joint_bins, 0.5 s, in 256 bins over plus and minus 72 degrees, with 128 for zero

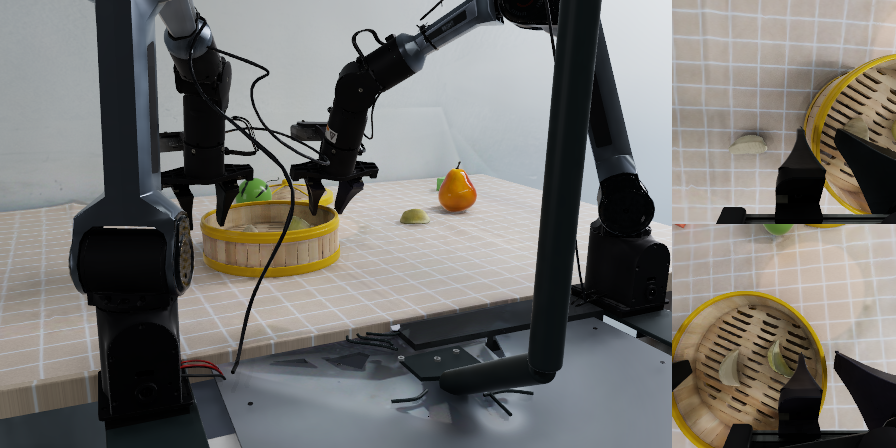R joints 46 111 -76 -25 42 61, 354 -31 68, 42 4 -90, 1 -100 -4, 40. L joints -23 97 -63 9 44 -34, 344 173 69, 27 0 -96, 7 -100 2, 41. Camera -547 330 293, 89 -37 -25, -39 -92 0

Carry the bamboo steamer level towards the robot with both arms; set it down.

129 109 128 134 146 120 191 130 109 124 125 151 134 191
